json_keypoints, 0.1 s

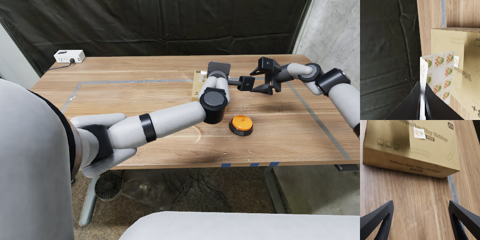R 655 -208 110, 44 65 -61, 86 -10 51, 66. L 625 -63 164, 92 -20 -33, -32 7 -94, 3. Base. Camera 68 59 507, 69 2 -72, 2 -100 0
{"right": {"points": [601.7, -286.9, 183.7, 618.1, -204.1, 88.1, 691.6, -212.8, 131.8]}, "left": {"points": [514.6, -38.9, 203.7, 621.4, -62.2, 153.0, 628.9, -63.9, 174.8]}, "base": [0.0, 0.0, 0.000]}

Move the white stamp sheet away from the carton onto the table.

{"right": {"points": [601.7, -286.9, 183.7, 618.3, -204.2, 88.3, 691.5, -212.8, 131.9]}, "left": {"points": [511.8, -36.2, 205.6, 618.8, -60.6, 156.1, 625.4, -61.9, 174.9]}, "base": [0.0, -0.1, -0.001]}
